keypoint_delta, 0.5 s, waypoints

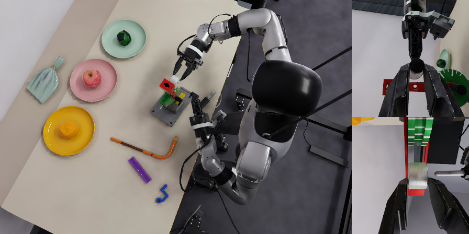R 9 784 387, -54 20 -82, 83 1 -55, 24. L 62 790 312, -21 -14 97, 9 98 17, 15. Camera 972, 0 96 30, 100 0 0

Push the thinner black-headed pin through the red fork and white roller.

R500500500520500487480500513 L490505487502481497504511502
